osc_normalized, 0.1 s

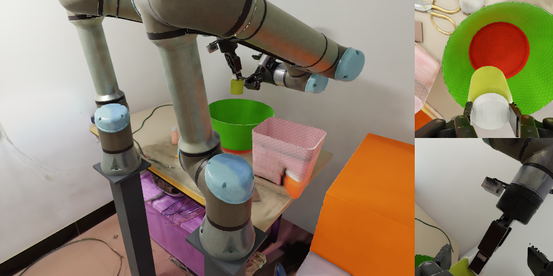R 444 -2 442, 27 96 -6, 61 -12 78, 87. L 520 95 383, 28 -20 -94, 58 82 0, 46. Camera -395 -537 670, 66 58 -48, 66 -75 0

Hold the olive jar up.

[0.051, 0.049, -0.080, 0.119, 0.190, -0.069, -1.00, 0.000, 0.000, 0.000, 0.000, 0.000, 0.000, 0.88]
